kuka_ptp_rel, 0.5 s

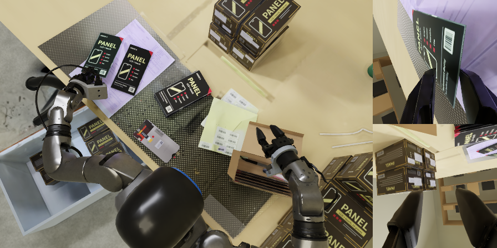R joints -103 -84 77 -12 -82 -37 -20, 316 -62 192, 41 71 -58, -82 56 10, 33. L joints 37 49 47 11 25 -20 -25, 143 470 44, 74 35 -58, -52 -26 -82, 22. Camera 80 7 916, 15 13 -98, 65 -76 0

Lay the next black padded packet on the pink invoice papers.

R: GRIP(33.8)
L: PTP_REL {A1 8.59, A2 -5.91, A3 4.66, A4 -8.51, A5 -1.70, A6 -0.85, A7 -0.26}
L: GRIP(22.9)
